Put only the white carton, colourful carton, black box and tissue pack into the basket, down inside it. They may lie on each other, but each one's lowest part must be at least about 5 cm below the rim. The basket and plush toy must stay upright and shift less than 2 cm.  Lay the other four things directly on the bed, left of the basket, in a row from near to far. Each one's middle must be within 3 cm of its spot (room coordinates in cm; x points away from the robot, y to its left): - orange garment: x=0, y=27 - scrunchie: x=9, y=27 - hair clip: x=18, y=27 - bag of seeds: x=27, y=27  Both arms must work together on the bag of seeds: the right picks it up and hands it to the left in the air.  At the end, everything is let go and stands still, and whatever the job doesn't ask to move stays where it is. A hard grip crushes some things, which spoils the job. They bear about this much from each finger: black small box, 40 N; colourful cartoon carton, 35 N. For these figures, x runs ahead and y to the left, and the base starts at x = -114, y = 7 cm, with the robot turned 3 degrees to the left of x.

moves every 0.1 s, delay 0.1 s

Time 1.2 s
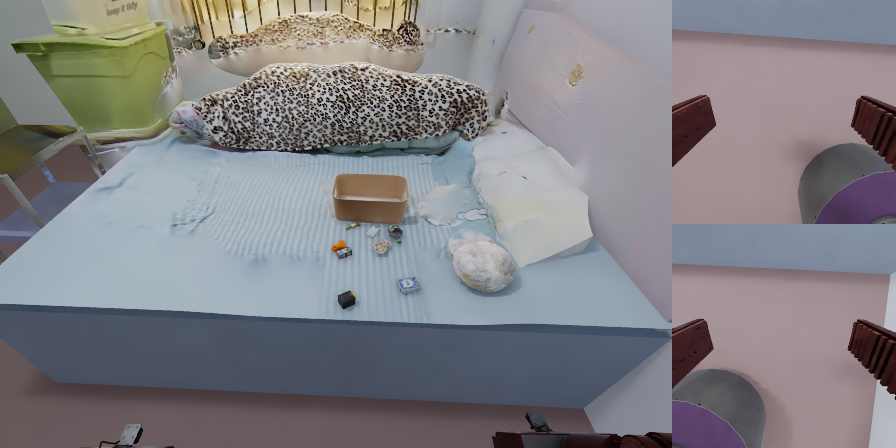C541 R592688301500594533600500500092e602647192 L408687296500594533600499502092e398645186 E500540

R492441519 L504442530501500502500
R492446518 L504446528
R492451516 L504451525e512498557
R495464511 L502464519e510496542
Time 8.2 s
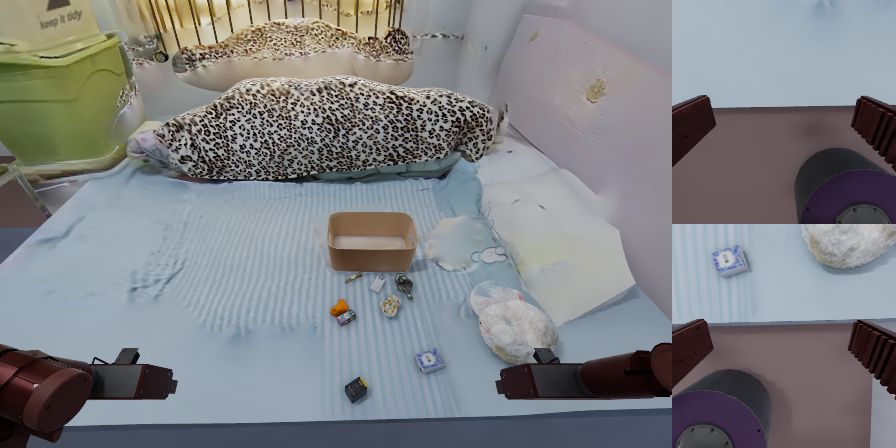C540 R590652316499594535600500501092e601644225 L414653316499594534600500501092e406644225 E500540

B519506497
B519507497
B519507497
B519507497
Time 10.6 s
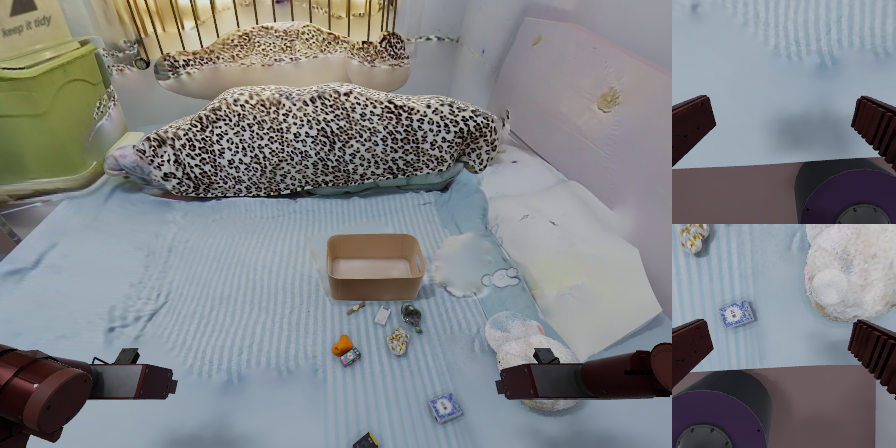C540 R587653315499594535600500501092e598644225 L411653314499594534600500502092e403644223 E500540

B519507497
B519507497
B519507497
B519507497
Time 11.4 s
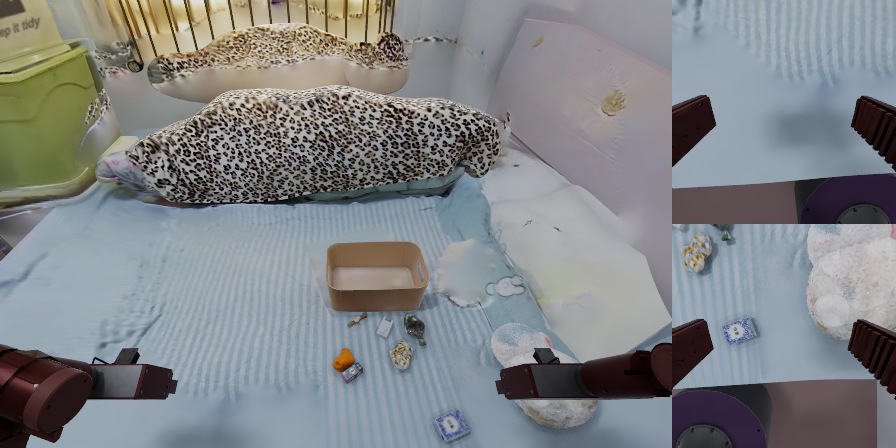C540 R587656312499594535600500500092e598648222 L412657312499594534600500501092e403648221 E500540

B519506497
B519507497
B519507497
B519507497
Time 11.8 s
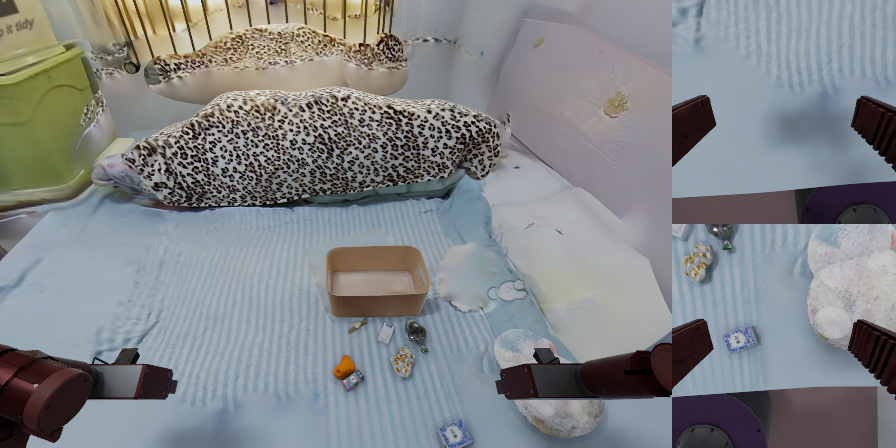C539 R588650319499594535600500502092e601642229 L413651317499594534600500503092e405642225 E500540

B518507497
B518506497
B518506497
B519506497
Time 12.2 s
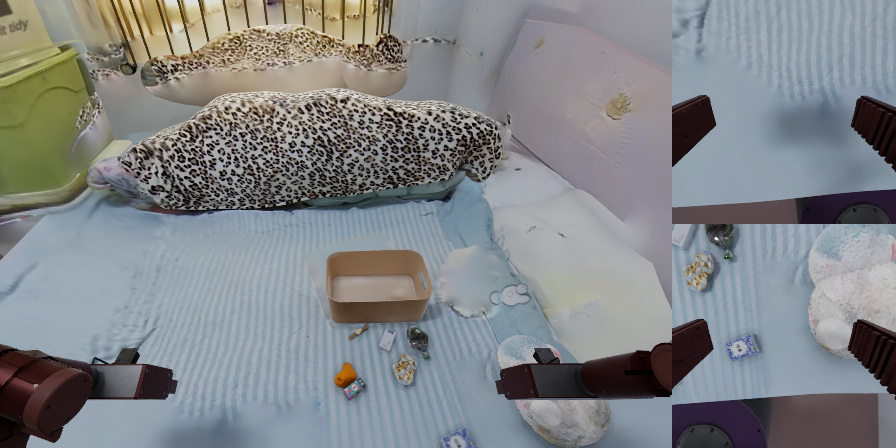C540 R585652315499594535600500501092e597644225 L410653314499594534600500502092e402644223 E500540

B519507497
B519507497
B519507497
B514505498
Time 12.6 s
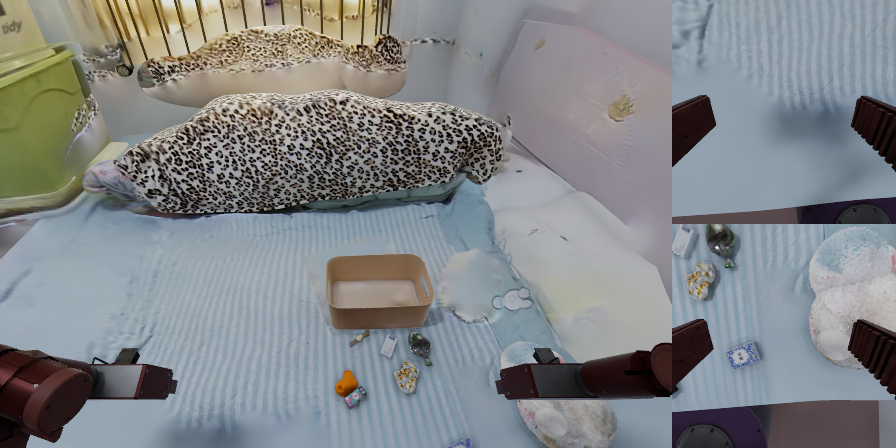C539 R581653318500594535600500500092e592644228 L406653319500594534600500501092e397644228 E500540

B509504499
B505503499
hold
hold
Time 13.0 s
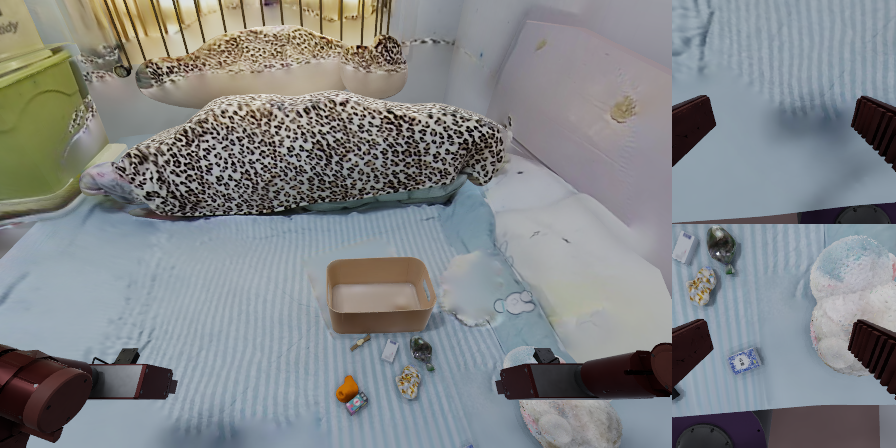C540 R589650318499594535600500501092e600642228 L413651317499594534600500502092e405642226 E500543

hold
hold
E500599
E500599
E500554
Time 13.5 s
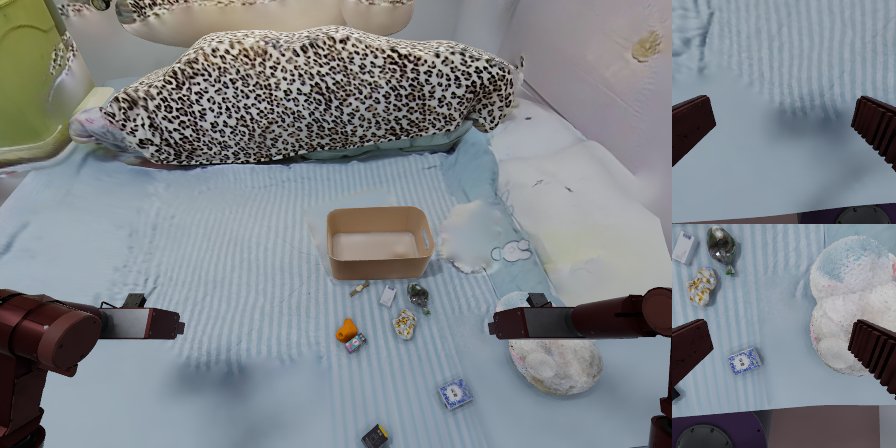C549 R584651315500594535600500500092e595643225 L408652316500594534600500501092e399643225 E500551

E500512
hold
hold
R493506506501501500490
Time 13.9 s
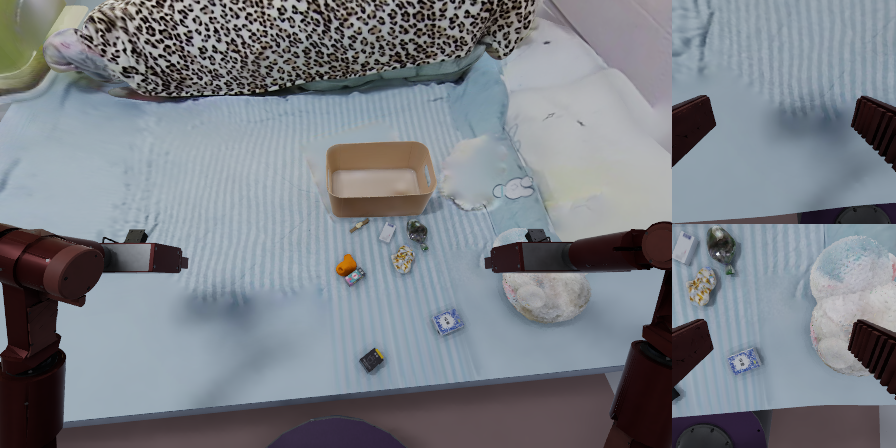C560 R588645316499594535600500501092e598636225 L412645315499594534600500502092e404636224 E500560

R487513513501502499490
R479520522502504499500
R472525529503506500500
R467530533504507500500
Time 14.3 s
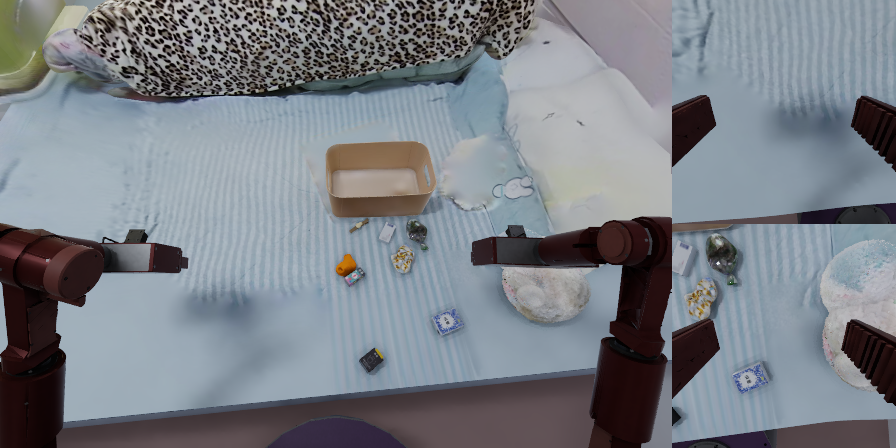C560 R580653324503593537600499494083e593636225 L412645315499594534600500502092e404636224 E500560

R465532535505508499500
R465533536505508499500
R464533536504508499500
R467529532503507499500
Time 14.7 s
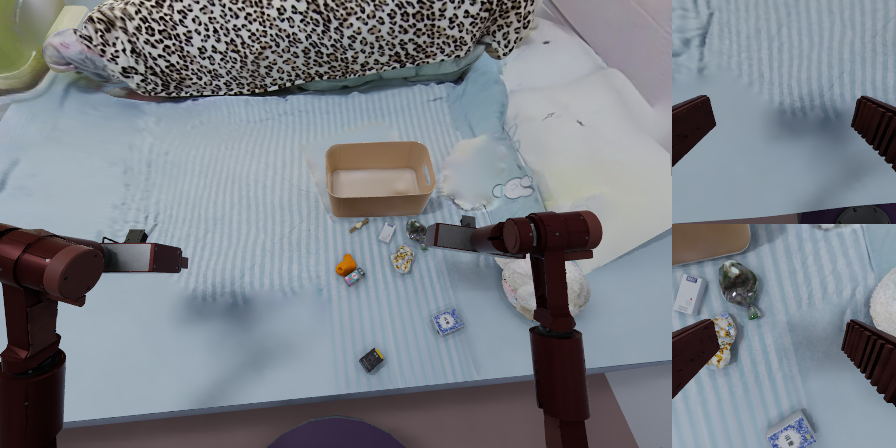C560 R565667340509590543598499481083e583635228 L412645315499594534600500502092e404636224 E500560

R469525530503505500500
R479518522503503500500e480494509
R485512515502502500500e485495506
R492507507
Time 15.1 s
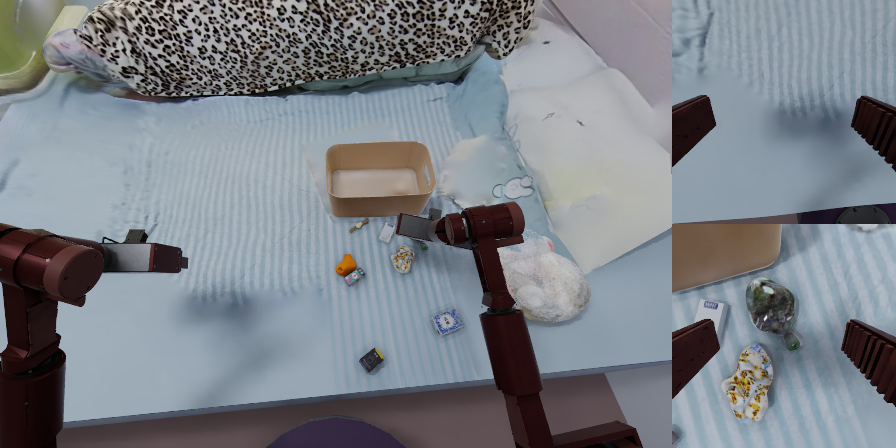C560 R555676349512588546597500475083e575633232 L412645315499594534600500502092e404636224 E500560

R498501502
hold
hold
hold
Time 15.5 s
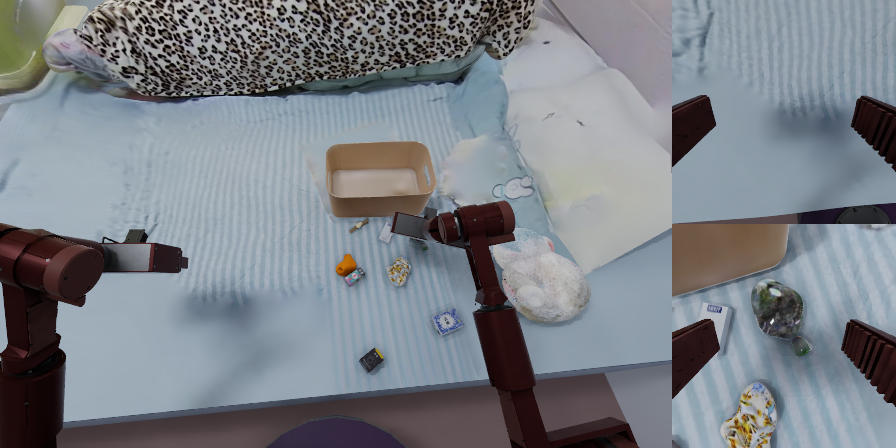C560 R554676350512588546597500475083e574633232 L412645315499594534600500502092e404636224 E500560

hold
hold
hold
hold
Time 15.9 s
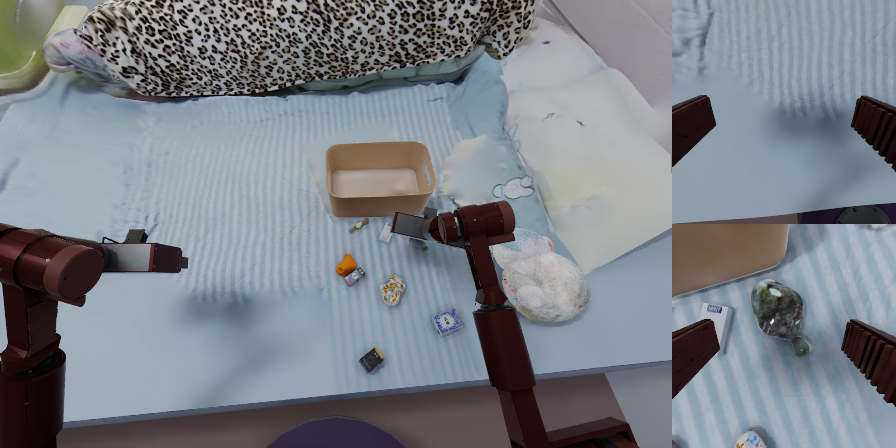C560 R554676350512588546597500475083e574633233 L412645315499594534600500502092e404636224 E500560

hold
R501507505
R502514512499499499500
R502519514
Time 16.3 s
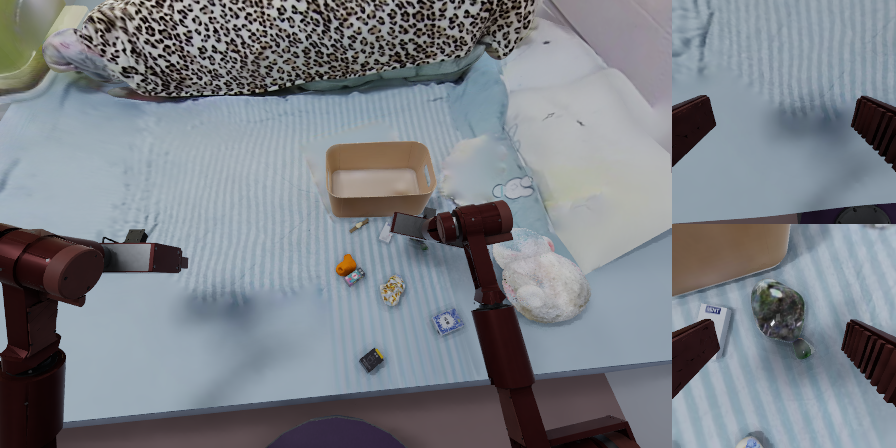C560 R554679352512588546597499476083e574632234 L412645315499594534600500502092e404636224 E500560

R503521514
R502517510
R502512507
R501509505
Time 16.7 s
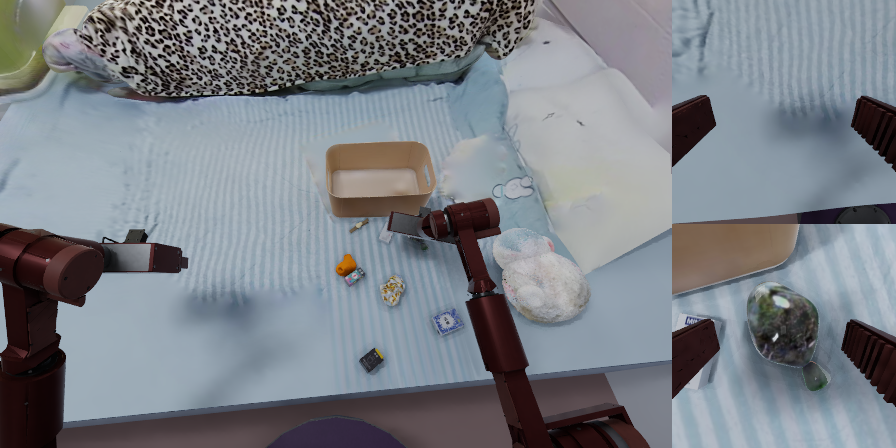C560 R554686357512588546597499477083e575631237 L412645315499594534600500502092e404636224 E500560

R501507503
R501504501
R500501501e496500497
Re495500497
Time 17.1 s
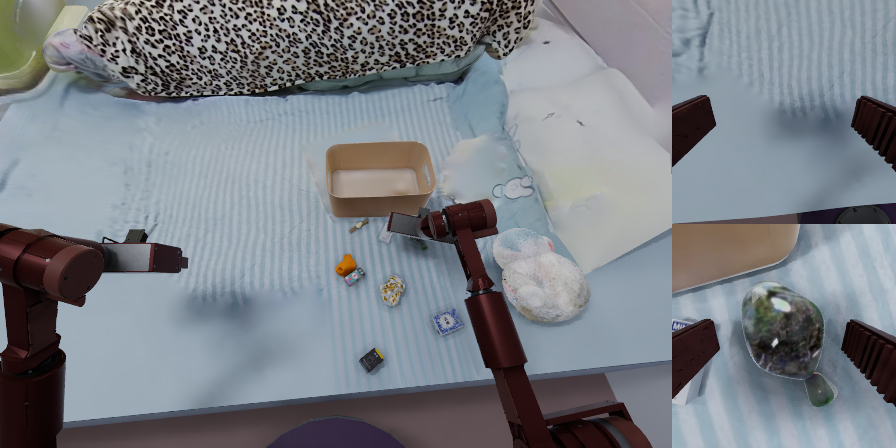C560 R556688358513588546597499476083e575631238 L412645315499594534600500502092e404636224 E500560

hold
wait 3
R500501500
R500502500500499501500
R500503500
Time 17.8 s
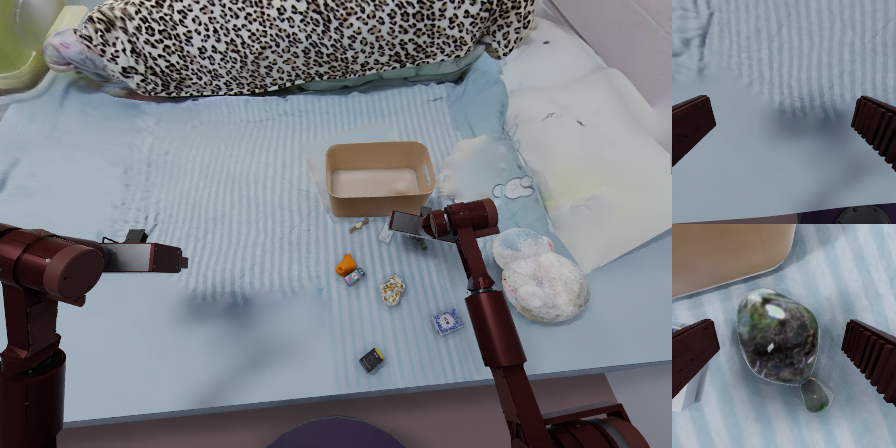C560 R555688359511588546597499477083e574631238 L412645315499594534600500502092e404636224 E500560

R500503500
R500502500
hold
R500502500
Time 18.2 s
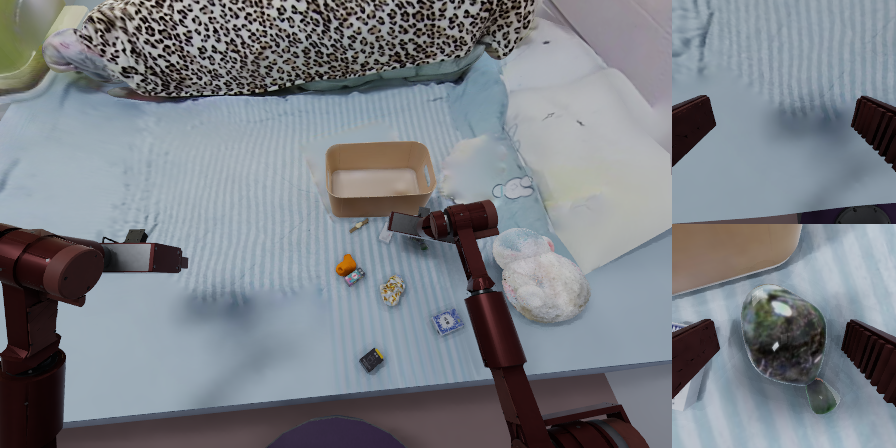C560 R555689359511588546597500477083e574631238 L412645315499594534600500502092e404636224 E500560

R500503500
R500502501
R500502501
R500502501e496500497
